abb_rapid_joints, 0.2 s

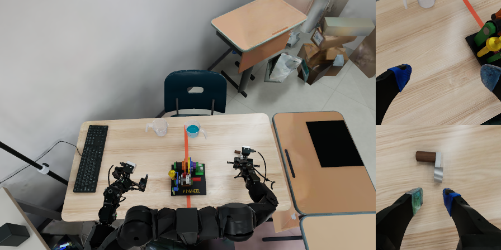R joints 25 42 -49 56 67 -13 -19, 363 -302 51, 59 -10 -80, -17 -99 0, 26. L joints 32 -49 -19 113 -48 -20 37, 265 233 199, 67 -32 -67, -43 -90 -1, 91. Camera -87 -10 1242, 50 0 -87, -3 -100 -2
T_ROB_R: MoveAbsJ [25.2,42.2,-48.8,56.0,66.7,-13.4,-18.8], vmax, fine, tool0;
T_ROB_R: g_MoveTo 26.3;
T_ROB_L: MoveAbsJ [32.3,-48.7,-18.7,113.4,-48.2,-19.7,36.7], vmax, fine, tool0;
T_ROB_L: g_MoveTo 91.0;

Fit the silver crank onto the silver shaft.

T_ROB_R: MoveAbsJ [28.0,37.8,-48.6,48.0,66.6,-13.7,-18.2], vmax, fine, tool0;
T_ROB_R: g_MoveTo 26.7;
T_ROB_L: g_MoveTo 91.8;
